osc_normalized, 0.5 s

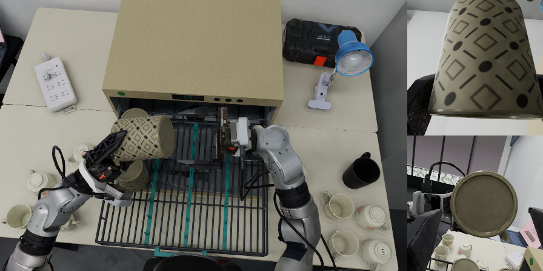R 314 33 397, -14 96 26, 97 8 23, 82. L 309 127 383, 57 -74 36, 22 -29 -93, 78. Camera 78 -20 958, 40 3 -92, 7 -100 0

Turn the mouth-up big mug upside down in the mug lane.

[0.003, -0.001, -0.001, 0.000, 0.000, 0.000, -1.00, 0.003, 0.000, -0.002, -0.008, 0.001, 0.000, -0.55]
